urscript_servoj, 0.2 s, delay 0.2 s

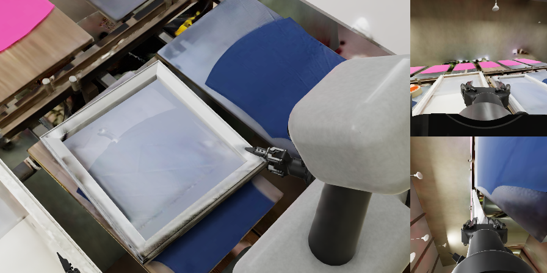R joints -49 9 -63 115 163 32 -61, 343 -258 22, 94 30 -19, -18 -7 -98, 35. L joints 99 -57 -73 -134 -42 35 19, 416 339 235, 93 -24 -27, -24 -97 0, 89. Camera -41 323 1266, 35 -37 -86, -72 -69 0
servoj([-0.8500, 0.1534, -1.1076, 2.0141, 2.8366, 0.5641, -1.0650]) # right
rq_move(154) # right
servoj([1.7213, -0.9952, -1.2682, -2.3438, -0.7366, 0.6087, 0.3357]) # left
rq_move(0) # left

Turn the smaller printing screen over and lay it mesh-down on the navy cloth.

servoj([-0.8600, 0.1542, -1.1169, 2.0191, 2.8360, 0.5549, -1.0624]) # right
rq_move(200) # right
